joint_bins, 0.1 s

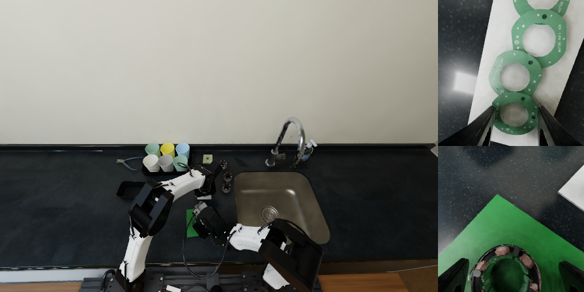R joints 52 88 28 15 5 4, 232 22 31, 49 50 -71, 71 -70 0, 74. L joints -37 125 91 -47 -10 -46, 374 5 17, 22 4 -97, 17 -98 0, 38. Camera -42 -38 849, 66 -3 -75, -2 -100 2

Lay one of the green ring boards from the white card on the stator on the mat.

130 116 126 118 131 128 196 128 127 129 128 128 128 75
